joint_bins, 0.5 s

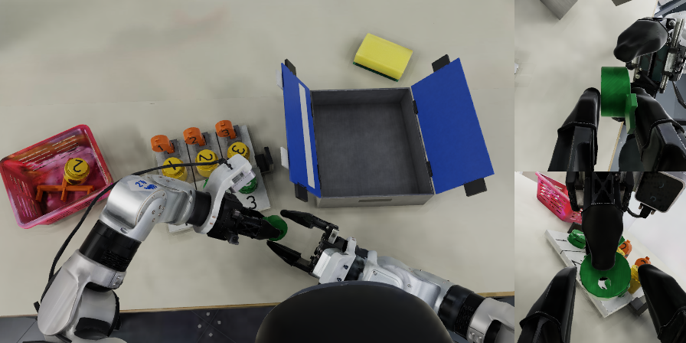R joints -33 -50 61 0 10 -34 -7, 249 11 79, 46 88 6, 74 -42 52, 47. L joints -57 50 -31 4 -65 71 -46, 256 31 84, -10 -84 -53, -67 -34 66, 18. Camera 76 54 682, 41 -2 -91, -4 -100 0

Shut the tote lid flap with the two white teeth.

158 97 120 123 139 100 111 86 139 164 153 119 114 144 145 0
